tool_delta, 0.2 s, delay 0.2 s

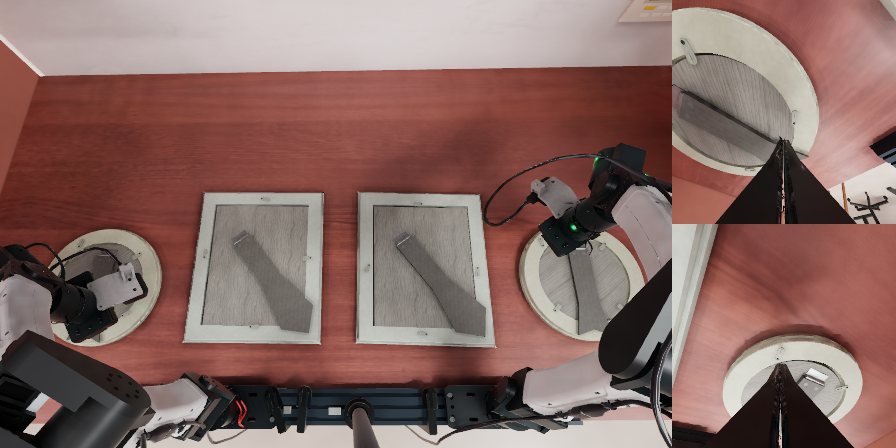R 411 739 239, 3 100 6, 87 -6 49, 0. L -438 735 99, -9 100 3, 53 7 -85, 0. Camera 795, -1 94 34, 100 2 0

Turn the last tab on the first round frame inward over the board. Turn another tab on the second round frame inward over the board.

R500500500500500500500 L507504501501503502500
